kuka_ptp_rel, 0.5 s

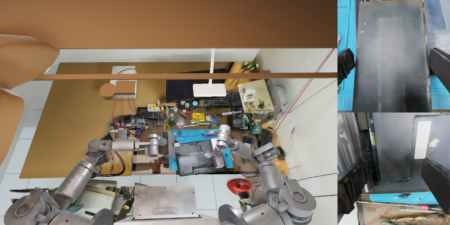R joints 146 -57 -135 -107 61 132 -24, 334 -331 90, 1 -10 -99, 100 9 0, 55. L joints 25 87 3 -72 -68 53 1, 408 -98 63, -1 -55 -84, -100 0 1, 79. Camera 69 5 1269, 46 -3 -89, -3 -100 2

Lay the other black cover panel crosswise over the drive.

R: GRIP(54.8)
L: PTP_REL {A1 -0.45, A2 4.96, A3 0.84, A4 6.65, A5 -0.88, A6 -0.68, A7 -0.46}
L: GRIP(75.8)
